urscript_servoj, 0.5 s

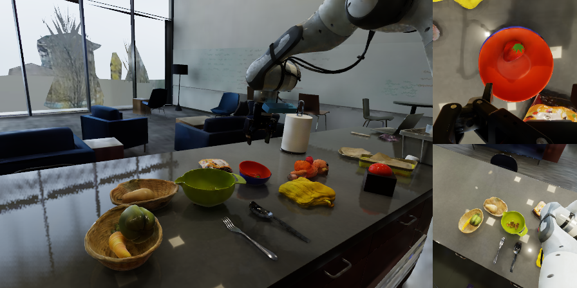R joints -7 26 -8 -100 8 128 -10, 648 -146 175, 3 2 -100, 15 99 3, 87. Camera -24 608 446, 75 -60 -27, -61 -79 5
servoj([-0.1171, 0.4567, -0.1327, -1.7497, 0.1343, 2.2258, -0.1778])
rq_move(1)

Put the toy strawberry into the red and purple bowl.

servoj([-0.1007, 0.4218, -0.1472, -1.7921, 0.1006, 2.2046, -0.1554])
rq_move(0)
